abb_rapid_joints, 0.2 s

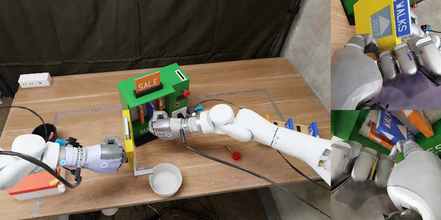R joints -9 -43 -68 -96 -137 12 -27, 610 29 126, 94 28 -21, 29 -96 0, 0, tips -53 -158 223, -53 -162 224, -30 -142 132, -9 -145 129, 10 -152 121. L joints -67 74 160 -109 109 12 45, 479 175 163, 83 -28 -48, -31 -95 1, 0, tips -47 170 207, -49 176 211, -24 157 120, -4 160 116, 15 165 107. Camera 35 94 876, 62 -11 -77, -18 -98 0
T_ROB_R: MoveAbsJ [-9.4,-43.0,-68.3,-95.6,-137.4,11.8,-27.2], vmax, fine, tool0;
T_ROB_R: g_MoveTo 0.0;
T_ROB_R: Set_thumb [-53.4,-157.7,222.5];
T_ROB_R: Set_index [-52.8,-161.9,224.1];
T_ROB_R: Set_middle [-30.1,-141.9,132.1];
T_ROB_R: Set_ring [-9.4,-144.7,128.6];
T_ROB_R: Set_little [9.5,-152.0,120.9];
T_ROB_L: MoveAbsJ [-66.6,73.5,160.1,-108.7,109.5,11.7,45.3], vmax, fine, tool0;
T_ROB_L: g_MoveTo 0.0;
T_ROB_L: Set_thumb [-46.5,169.7,207.4];
T_ROB_L: Set_index [-48.6,176.2,211.1];
T_ROB_L: Set_middle [-24.5,157.5,119.7];
T_ROB_L: Set_ring [-3.6,159.5,115.9];
T_ROB_L: Set_little [15.3,165.5,107.4];

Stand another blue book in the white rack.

T_ROB_R: MoveAbsJ [-8.2,-40.7,-68.4,-91.9,-137.9,11.5,-28.4], vmax, fine, tool0;
T_ROB_R: Set_index [-53.0,-162.4,224.4];
T_ROB_R: Set_ring [-9.4,-144.7,128.5];
T_ROB_L: MoveAbsJ [-66.6,73.6,160.4,-108.5,109.5,11.2,45.2], vmax, fine, tool0;
T_ROB_L: Set_thumb [-46.9,169.1,207.9];
T_ROB_L: Set_index [-48.6,176.1,211.0];
T_ROB_L: Set_ring [-3.6,159.5,116.0];
